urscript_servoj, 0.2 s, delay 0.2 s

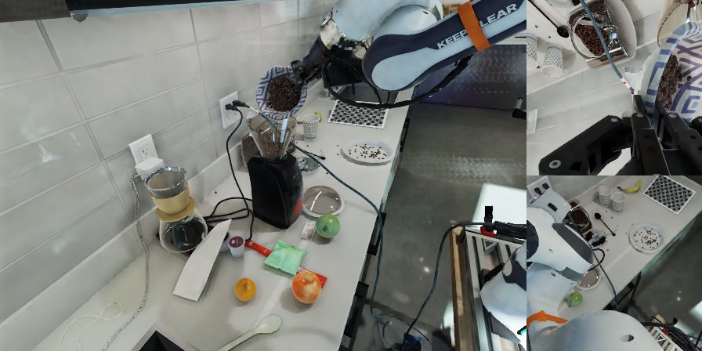R joints -37 -22 23 -139 -21 162 44, 575 -146 421, 62 -40 -67, 59 80 7, 11. Camera 313 533 609, 42 -72 -55, -88 -47 -6
servoj([-0.6522, -0.3843, 0.4081, -2.4253, -0.3726, 2.8346, 0.7684])
rq_move(224)

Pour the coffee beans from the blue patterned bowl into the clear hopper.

servoj([-0.8994, -0.4816, 0.6679, -2.4478, -0.6525, 2.8832, 0.9966])
